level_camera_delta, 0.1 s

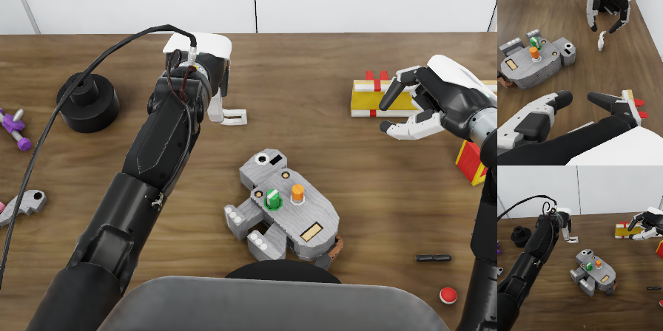R 144 745 531, -79 61 8, 5 -7 100, 20, tips -5 123 181, -4 161 177, -14 122 115, -33 124 111, -52 127 109. L -91 813 615, 13 99 -3, 12 1 99, 34, tips 9 115 181, 8 168 177, 17 123 114, 36 124 110, 55 127 108. Camera 864, -5 85 52, 100 6 0

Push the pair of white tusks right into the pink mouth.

R500500500500500500507t500500500i500499500 L499504500500499500497t500500500i500500500m500500500r500500500
